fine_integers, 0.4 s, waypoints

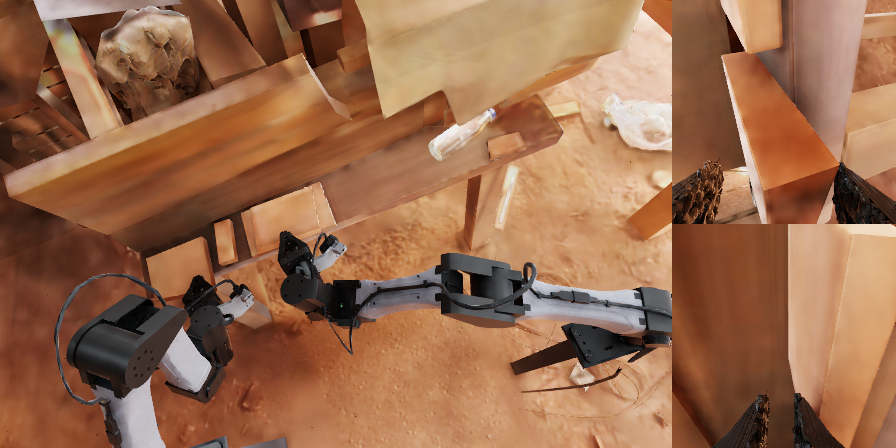R 380 123 27, 97 18 -14, -14 -2 -99, 15. L 352 341 -25, 92 18 -35, -35 1 -93, 56. Camera -11 10 839, 43 0 -90, -28 -95 -13
38006,12326,2690,-14007,11662,-10103,1543,35154,34068,-2497,-15158,13437,-8532,5606

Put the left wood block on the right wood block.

38234,12172,124,-14767,11513,-10362,1501,35886,33844,587,-15181,13635,-8701,3534
